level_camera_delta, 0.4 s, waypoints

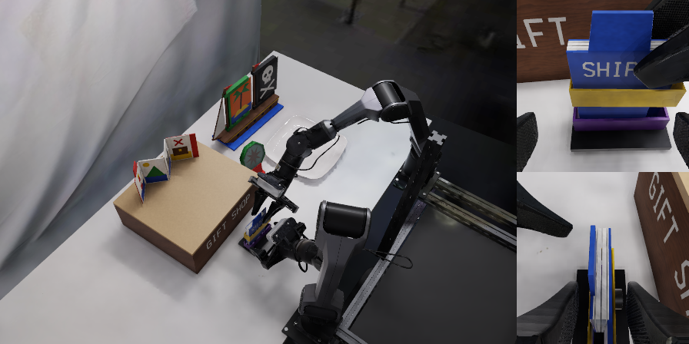R 6 1048 658, -48 67 -57, -76 0 65, 33. L 23 1081 603, -66 50 56, 65 0 76, 99. Camera 1158, 0 79 61, 100 0 0

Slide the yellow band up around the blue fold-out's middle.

R512477514500500500501 L500500500500500500501
